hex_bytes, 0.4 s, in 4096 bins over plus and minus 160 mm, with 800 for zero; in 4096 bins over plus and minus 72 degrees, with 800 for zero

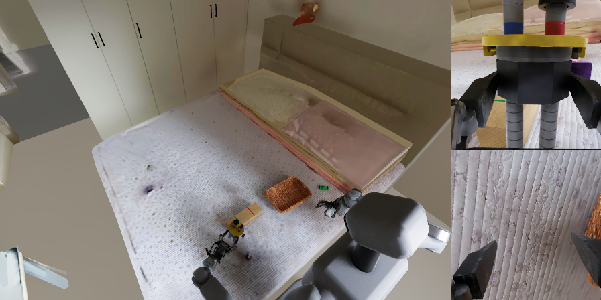R 636 1425 789, -29 92 26, -77 -39 51, 77. L 53 1329 595, 60 -2 80, 80 14 -59, 64. Camera 1495, 0 73 69, 100 0 0

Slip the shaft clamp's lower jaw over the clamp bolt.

5A17B780A83877E7541D28008008008008008007ED
